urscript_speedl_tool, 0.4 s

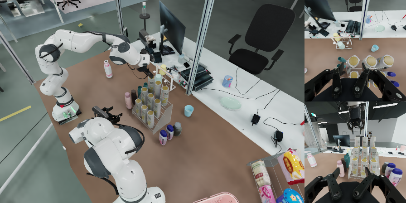R -239 973 757, 61 22 76, 78 0 -63, 88. L -21 841 987, 40 85 33, 64 1 -77, 65. Camera 1262, 0 76 65, 100 0 0

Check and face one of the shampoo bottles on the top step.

speedl(in_tool([0.000, 0.000, 0.000, 0.00, 0.00, 0.00]), a=5) # right
rq_move(0) # right
speedl(in_tool([-0.006, 0.001, 0.072, 0.00, 0.00, 0.00]), a=5) # left
rq_move(62) # left
